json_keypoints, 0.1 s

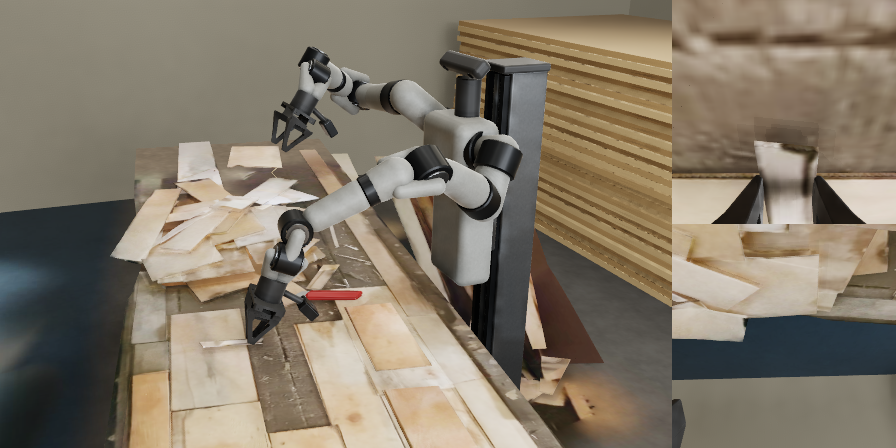R 403 -156 310, 55 2 -84, 1 100 3, 89. L 589 245 21, 37 -4 -93, 14 99 1, 20. Camera 919 1637 781, -32 -88 -34, -94 34 0
{"right": {"points": [337.6, -157.9, 410.7, 402.6, -210.0, 308.6, 403.5, -101.0, 311.7]}, "left": {"points": [544.0, 250.2, 132.0, 591.8, 264.9, 21.1, 586.2, 225.4, 20.6]}}

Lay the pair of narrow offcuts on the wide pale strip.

{"left": {"points": [544.0, 250.1, 132.0, 593.1, 274.1, 21.2, 584.9, 215.9, 20.5]}}
